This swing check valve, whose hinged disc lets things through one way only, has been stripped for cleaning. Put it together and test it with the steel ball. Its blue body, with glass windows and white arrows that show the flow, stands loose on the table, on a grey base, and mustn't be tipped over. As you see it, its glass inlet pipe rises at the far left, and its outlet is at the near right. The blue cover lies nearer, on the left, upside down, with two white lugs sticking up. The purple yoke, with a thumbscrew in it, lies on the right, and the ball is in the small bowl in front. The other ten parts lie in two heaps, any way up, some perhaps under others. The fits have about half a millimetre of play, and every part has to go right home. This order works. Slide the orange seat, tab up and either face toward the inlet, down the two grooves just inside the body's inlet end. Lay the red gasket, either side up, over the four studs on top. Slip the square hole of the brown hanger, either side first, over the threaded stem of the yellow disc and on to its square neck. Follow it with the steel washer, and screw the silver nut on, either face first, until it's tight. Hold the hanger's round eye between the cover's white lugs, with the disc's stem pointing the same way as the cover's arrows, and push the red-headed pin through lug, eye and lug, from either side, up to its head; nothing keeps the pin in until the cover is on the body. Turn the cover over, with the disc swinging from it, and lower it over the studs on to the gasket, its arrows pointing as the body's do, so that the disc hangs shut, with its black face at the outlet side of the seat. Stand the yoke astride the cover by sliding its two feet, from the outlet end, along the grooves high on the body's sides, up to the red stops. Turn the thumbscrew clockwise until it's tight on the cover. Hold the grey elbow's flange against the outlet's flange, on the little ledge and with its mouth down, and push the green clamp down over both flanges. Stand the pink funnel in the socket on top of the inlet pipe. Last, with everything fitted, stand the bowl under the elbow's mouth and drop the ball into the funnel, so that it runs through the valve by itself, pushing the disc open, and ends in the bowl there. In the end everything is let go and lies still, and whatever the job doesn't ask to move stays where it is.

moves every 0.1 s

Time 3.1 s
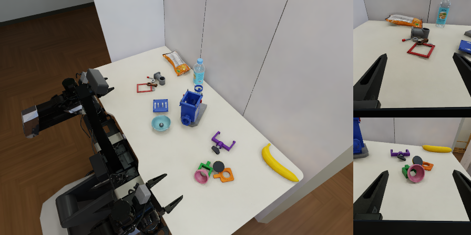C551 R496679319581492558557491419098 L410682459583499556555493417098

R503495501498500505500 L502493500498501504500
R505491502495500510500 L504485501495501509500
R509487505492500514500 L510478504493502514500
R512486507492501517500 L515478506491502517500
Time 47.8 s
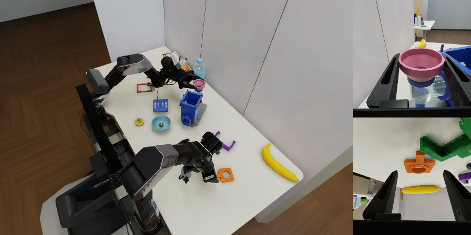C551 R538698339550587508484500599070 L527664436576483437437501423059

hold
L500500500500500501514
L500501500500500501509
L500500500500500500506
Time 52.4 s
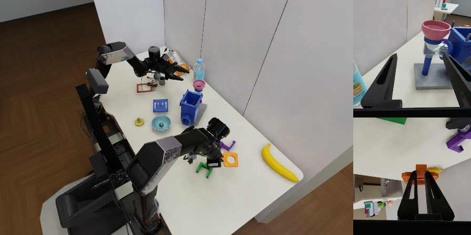C551 R544686350552584516506477597013 L509667456590502456456492411068

R502480517509506499490 L486498515503492507500
R500477520512510501490 L482506519504489511500
R501471526515510501490 L478508522504488513500
R499472526515510501490 L478506522505489512500
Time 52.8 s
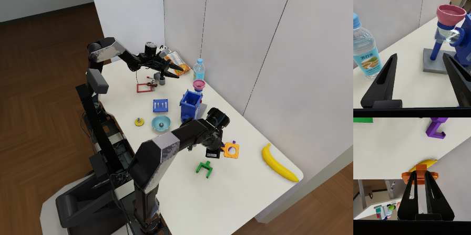C551 R544678357553582523521461590013 L503670464593519469471491405068

R498473525515511501490 L478509520505491514500
R497475525515510502490 L477512519505491515500
R497477524515510503490 L477512517506492515500
R496478524515510503490 L476512515506494515500
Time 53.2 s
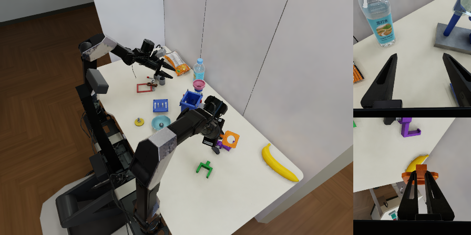C551 R543669365554578531538445574014 L493677471589542482484493402068

R495479524515509504490 L476512514505495516500
R494479524515509504490 L475513514505495517500
R493480523515509504490 L475512512505496517500
R492481523515509505490 L474511511505497517500
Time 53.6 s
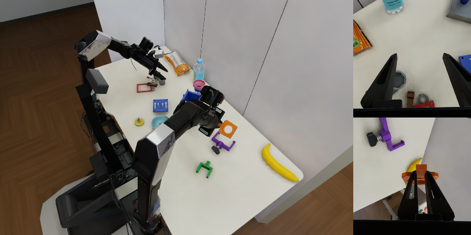C551 R541661374554575539552434554014 L483683476577564491491497400068

R492483523515508506490 L474511510505499517500
R492484523515508506490 L474511509504500518500
R491485523514508507490 L474510508503500518500
R490485523514508507490 L475509508503501518500
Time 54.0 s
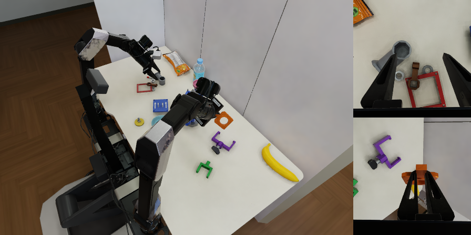C551 R538656382552571547565431532014 L472687479558581496491501400068

R491485524515508507490 L475510507502502519500
R490486523515507507490 L476509507502503519500
R489487523515507508490 L476509506501504519500
R489488523515507509490 L477509506501505518500
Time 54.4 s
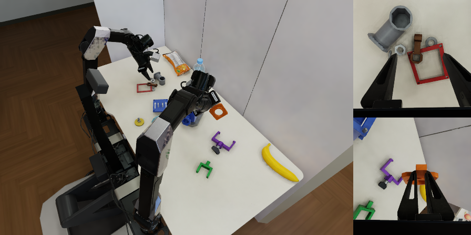C551 R535651390550567555576436508014 L461689482535594497486502401068

R488489524515507509490 L480511506500505517500
R488489524514507509490 L483513505499505517500
R487490524514506510490 L490518504499504513500
R487491524514506510490 L496523501499503509500
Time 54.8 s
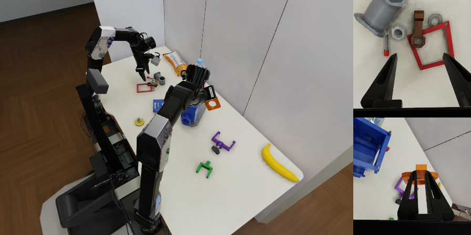C551 R531648399547562563585448487014 L456694484517598495481499402068

R487493523514506510490 L499516500500502505500
R486493524514505511490 L500508499
R486495523513505512490 L501503499
R486496524513505512490 L501502499
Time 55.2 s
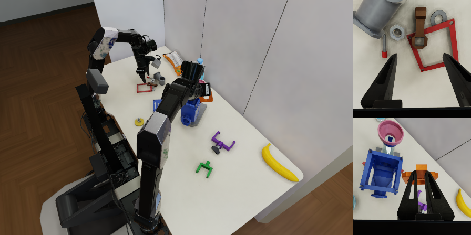C551 R526646408544557570590468470014 L455697484514599495481498402068

R485499525512504512490
R484502523511504512490
R489502515507502507490
R491504512505501506490
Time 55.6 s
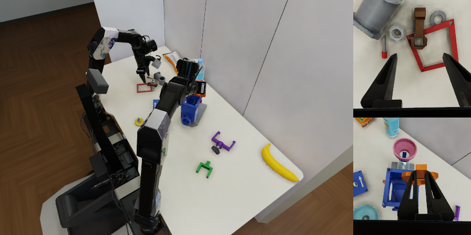C551 R522647415540554574591485462014 L455697484514599495480498402068

R492504512506502507490
R491503513506502506490
R492503510505501505490
R494503507503500503490
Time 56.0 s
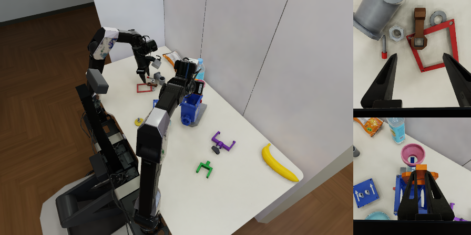C551 R520649419538551577591495459014 L455697484514599495480498402068

R495505505502500503490
R495506504502500502490
R495506504503500502490
R495504503503501502490
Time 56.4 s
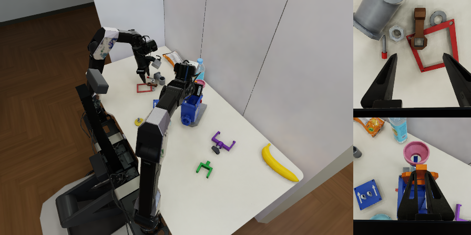C551 R519652420537551578591498458014 L455697484514599495480498402068

R496500502
R497497501
R498496501
R498496501
R498496500
R498496500
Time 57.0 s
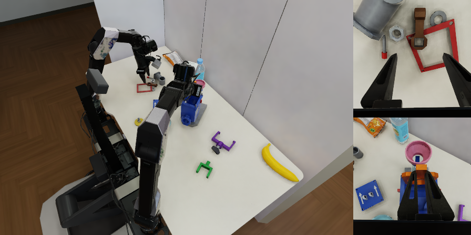C551 R518653421536551578591500458014 L455697484514599495480498402068

R498496500
R499498500
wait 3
R502500498
R504500496
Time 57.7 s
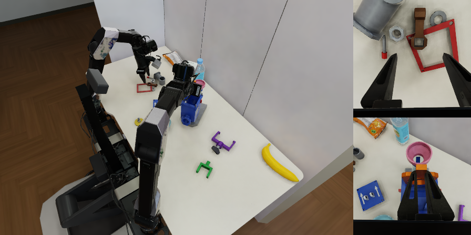C551 R518652421536550579591500458014 L455697484514599495480498402068

R503500497
R502501499
R502502499
R502502499
R501501500
R501501500
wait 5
R500505500
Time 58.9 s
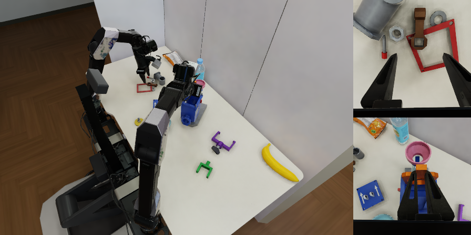C551 R518652420536549579591501458014 L455697484514599495480498402068

R500509500
R500512500
R500506500
R500503500
